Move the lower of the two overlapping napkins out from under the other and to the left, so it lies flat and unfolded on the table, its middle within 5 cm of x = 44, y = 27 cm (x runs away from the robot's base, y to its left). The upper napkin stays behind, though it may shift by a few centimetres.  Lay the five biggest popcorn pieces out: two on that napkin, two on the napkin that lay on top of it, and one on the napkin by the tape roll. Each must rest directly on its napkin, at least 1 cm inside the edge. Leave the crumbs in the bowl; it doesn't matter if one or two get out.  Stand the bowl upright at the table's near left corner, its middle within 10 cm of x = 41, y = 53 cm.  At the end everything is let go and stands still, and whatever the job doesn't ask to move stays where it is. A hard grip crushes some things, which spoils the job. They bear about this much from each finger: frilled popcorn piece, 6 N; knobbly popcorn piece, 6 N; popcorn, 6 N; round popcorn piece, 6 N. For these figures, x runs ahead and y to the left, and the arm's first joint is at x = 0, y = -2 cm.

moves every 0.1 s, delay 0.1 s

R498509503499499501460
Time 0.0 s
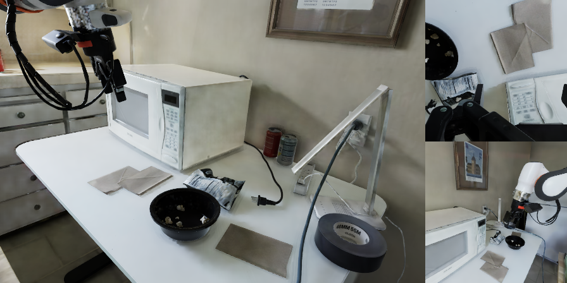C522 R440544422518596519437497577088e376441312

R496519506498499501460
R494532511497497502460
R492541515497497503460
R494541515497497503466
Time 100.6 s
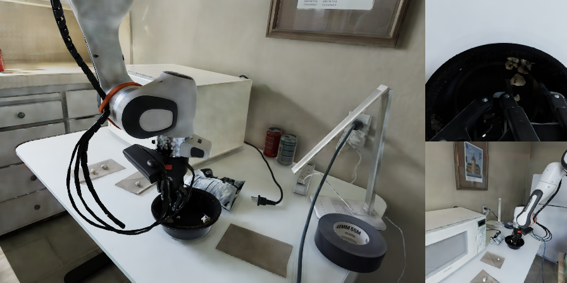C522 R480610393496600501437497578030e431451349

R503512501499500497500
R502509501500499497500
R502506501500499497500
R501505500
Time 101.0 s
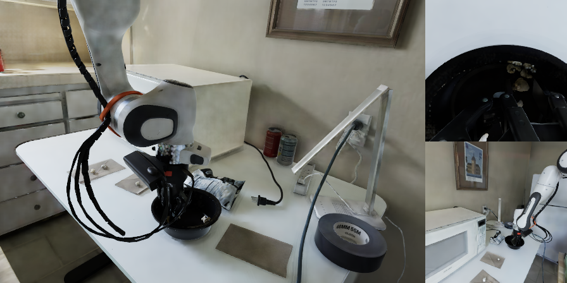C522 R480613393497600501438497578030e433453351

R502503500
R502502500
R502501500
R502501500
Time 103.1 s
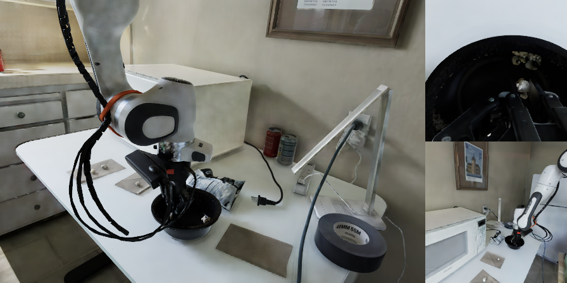C522 R484608393501600501438500579020e430451349

R498437501
R495453500
R492469500
R490485499
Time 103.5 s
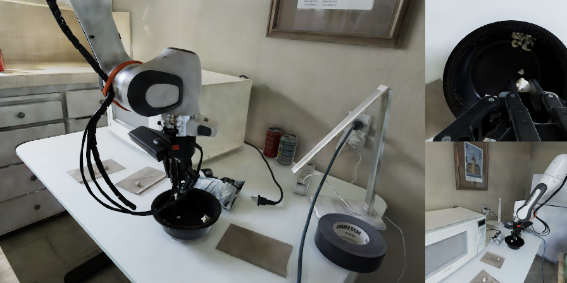C522 R486594393502600500438501578020e422446344

R490494498500499503500
R490496499500499503500
R492495500500499503500
R494494501
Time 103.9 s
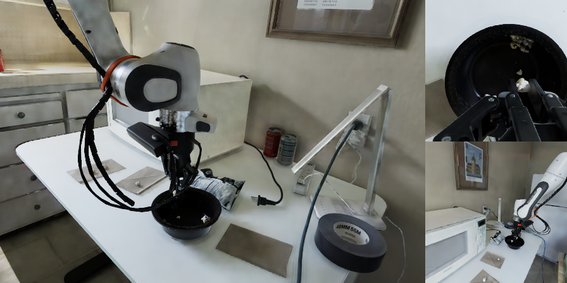C522 R484594393500600500438500578020e420445343

R497494501
R499496500
R500498500
hold
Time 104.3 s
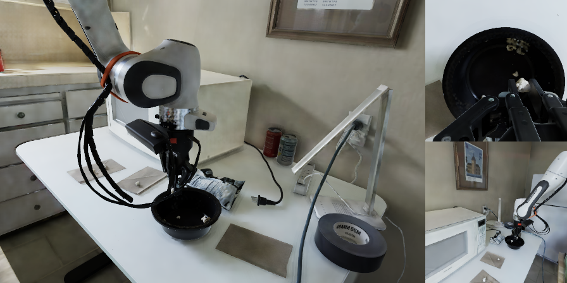C522 R483592393499600500437499578020e419444342

hold
hold
R495502509500502500500
R490503518500505500500
R484504531500508500500
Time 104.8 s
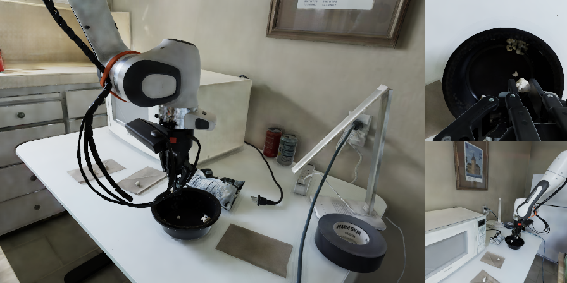C522 R483592394499600500438499578020e419444343

R480505540500510500500
R481506542500510500500
R482507544500511500500
R484509546500512500500
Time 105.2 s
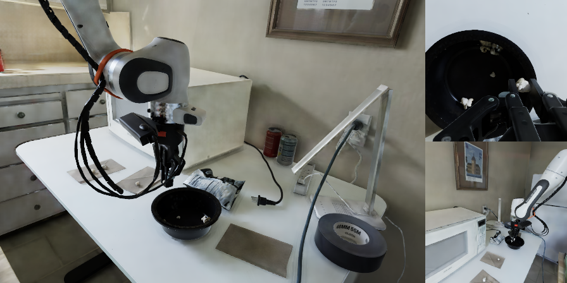C522 R475592404499600501444499583020e418445345

R484510548499512500500
R490510537499509500500
R490511537499509499500
R490511538498510499500
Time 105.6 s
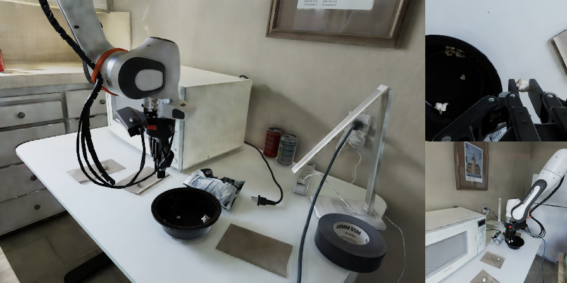C522 R469592415498600502453497588020e418446349

R487511544498511499500
R484511549498511499500
R483512550498511499500
R484513550498512499500
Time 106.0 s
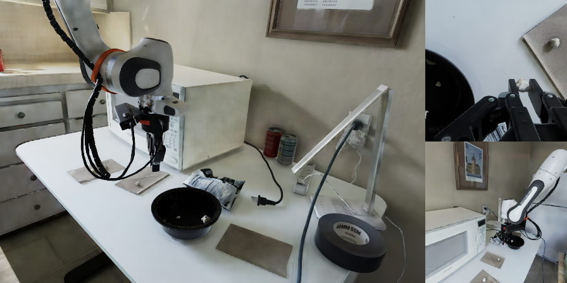C522 R463593425499600502461497592020e418447353

R491512536498509499500
R492518535498509499500
R492524535498510499500
R492526536498510499500
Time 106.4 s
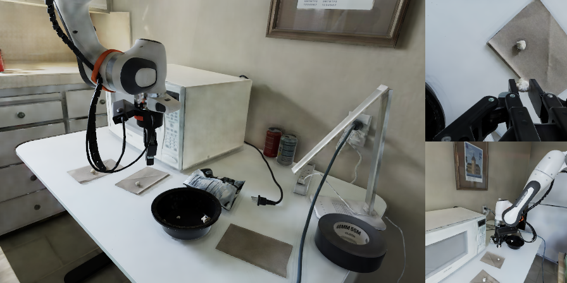C522 R457595436498600502471497596020e419451359

R493533532498509499500
R497537527498509498500
R502537521498508498500
R506532516499506497500
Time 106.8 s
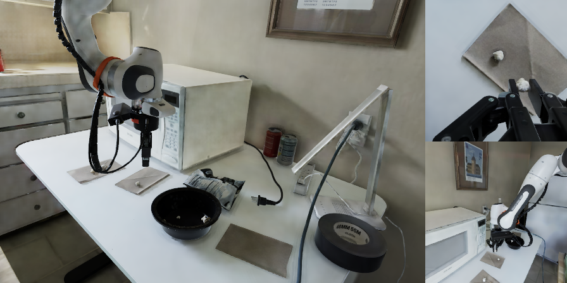C522 R452601443497600501479498598020e421455365

R508529513499505497500
R509526511500504496500
R508524510500503496500
R507523509500503496500
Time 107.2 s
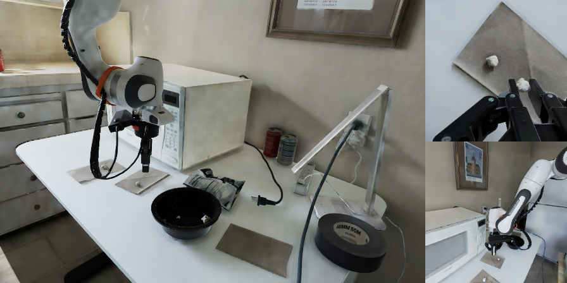C522 R452607444497600501483499598020e423458369

R507522508500502497500
R507521508500501497500
R507520508500501497500
R507519508500501496500
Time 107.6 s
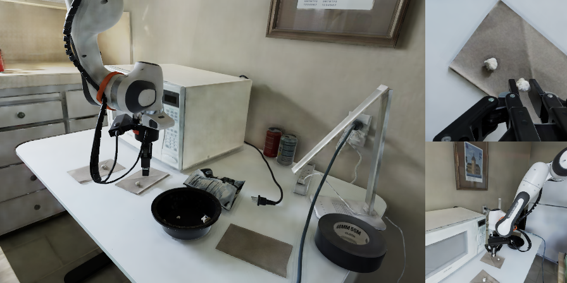C522 R452610444496600500484499599020e424460371

R507517508500501496500
R507514507500501496500
R506512507500500497500
R507511507500500497500
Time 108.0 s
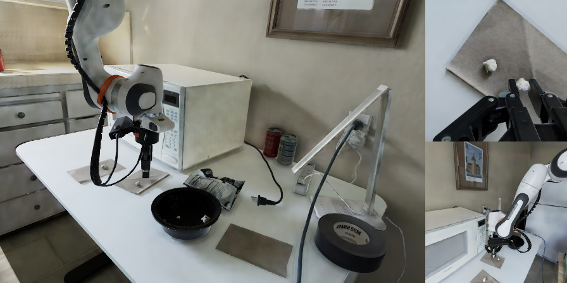C522 R452611445497600500484499599020e425461372

R507511507500500497500
R507511507500500497500
R505510506
R503508504
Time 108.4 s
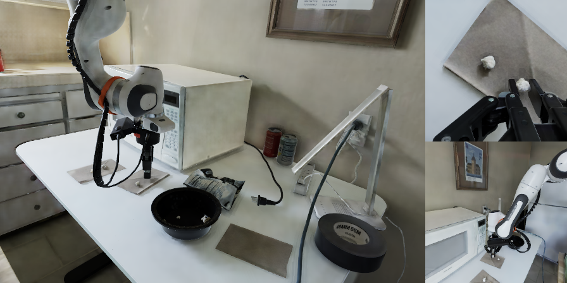C522 R454613446498600500484499599020e425462374

R501504503
hold
hold
R500498499
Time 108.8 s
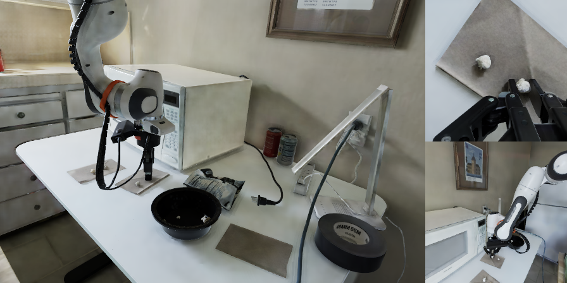C522 R454614447499600500484499599020e425464375

R500499498
R500499498
R499499498
R499499498
R499499498
R499499498
R499499498
R499499498
R499499498
R499499498
R499499498
R499499499
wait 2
R500498499500500500513
R500498499500500500513
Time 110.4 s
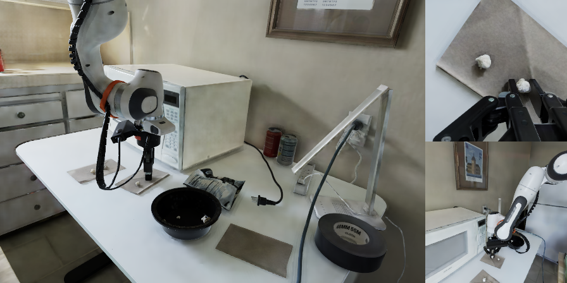C522 R454615447499600500484500599022e425464375

R500498499500500500510
hold
hold
hold
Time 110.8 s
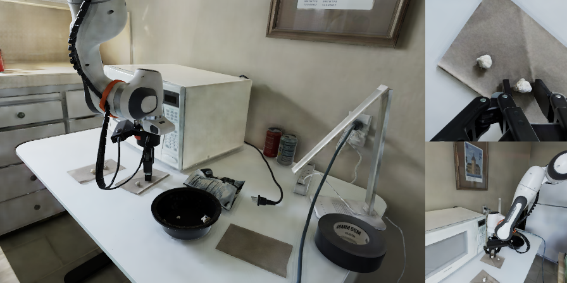C522 R454614446499600500484500599033e425463375

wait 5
R500491500
R500481500
R502465497
R503453493499501500500
R513449479499502501500
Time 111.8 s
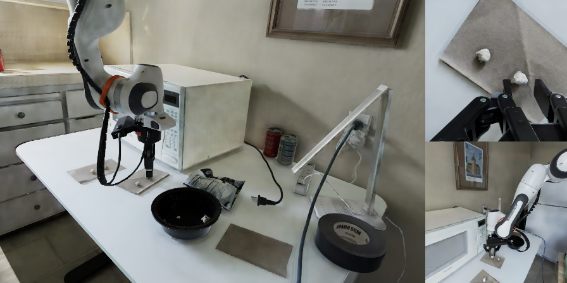C522 R456608447501600501485499599033e423459371

R523450466499503502500
R528464458499503502500
R529479456500502503500
R526490458500501503500
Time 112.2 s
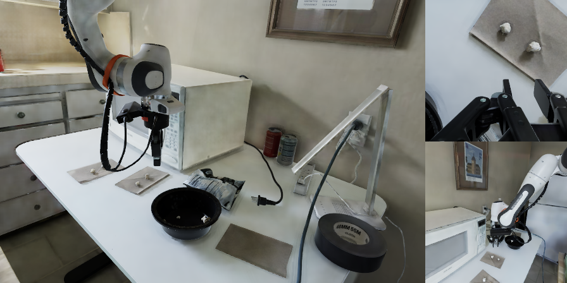C522 R465595437502600501488499599033e421453362

R514497471500501503500
R515498474
R517498475
R523497472501501502500
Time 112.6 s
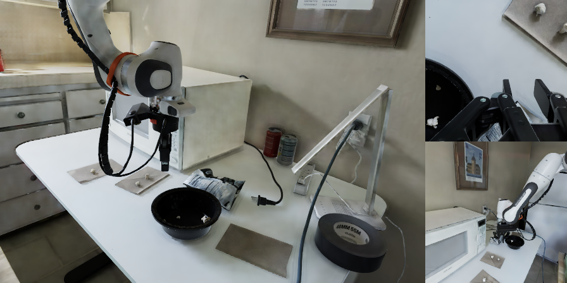C522 R472595427501600500489500599033e422450357

R519497478
R521496477
R523496476501501502500
R526496472
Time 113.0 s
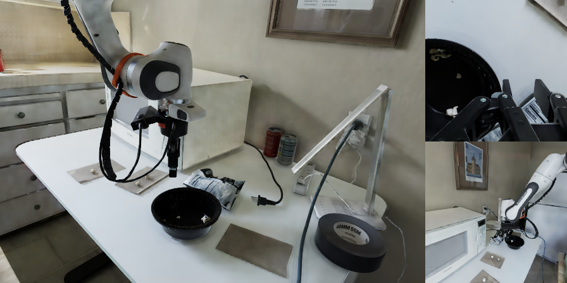C522 R479594418501600499491501600033e424450354

R520497479
R521497477501501501500
R522497476
R525497473502501502500
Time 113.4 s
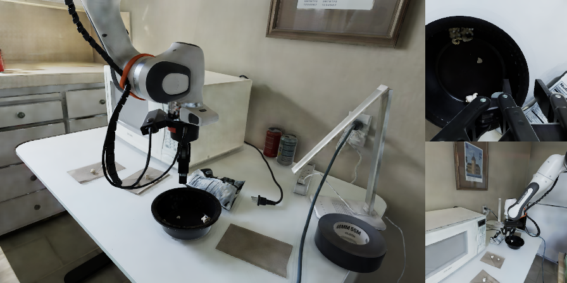C522 R487594410501600499492501600033e425449351

R520497479
R519497480
R517497483501501501500
R515497486
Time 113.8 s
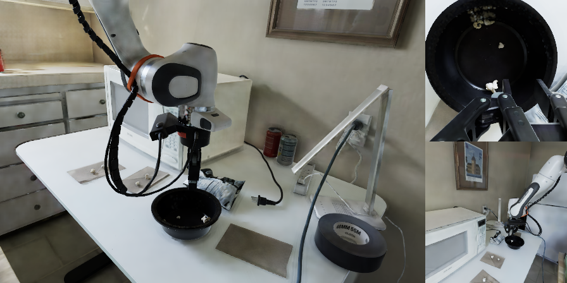C522 R494593403501600499494501600033e426449349

R514497488
R512497490
R509498495
R508498497
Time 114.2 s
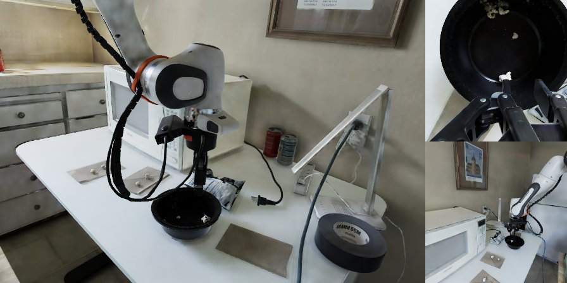C522 R498593397501600499495501600033e427449348

R507498498
R508498498
R509497498
R509497498502500502500
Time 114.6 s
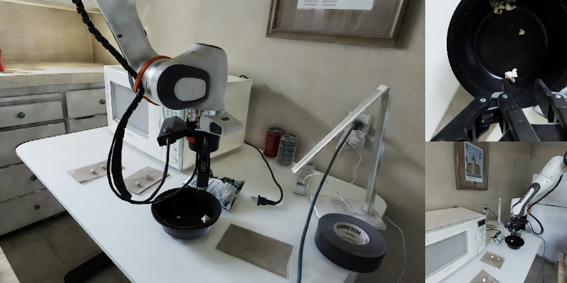C522 R499593395501600499495501600033e428449347

R509497499
R507497501
R506498503
R504498505
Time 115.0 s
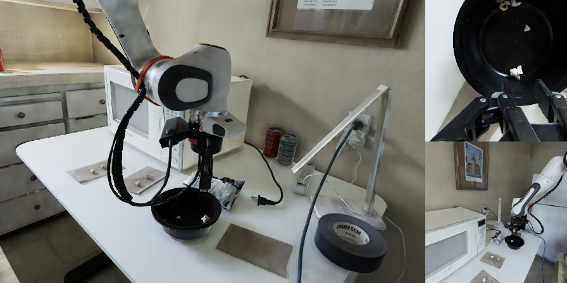C522 R501593393501600499495501600033e428449347

R504498506
R504498506
R504498506
R503498505
R502500503
